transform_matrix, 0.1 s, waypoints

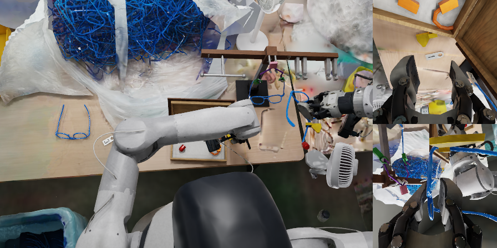R 402 -277 323, 21 66 -72, -86 48 19, 17. L 401 -119 81, 17 -4 -98, 92 36 15, 50. Camera 45 54 1144, 34 0 -94, 2 -100 0
right matrix: -0.467 -0.859 0.209 0.402 -0.581 0.476 0.660 -0.277 -0.666 0.187 -0.722 0.323; gripper: 0.017
left matrix: -0.351 0.920 0.174 0.401 0.930 0.364 -0.045 -0.119 -0.105 0.147 -0.984 0.081; gripper: 0.050

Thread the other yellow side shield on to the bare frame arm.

right matrix: -0.464 -0.862 0.206 0.402 -0.585 0.472 0.659 -0.277 -0.665 0.185 -0.723 0.323; gripper: 0.000
left matrix: -0.351 0.921 0.170 0.399 0.931 0.363 -0.047 -0.120 -0.105 0.142 -0.984 0.078; gripper: 0.051
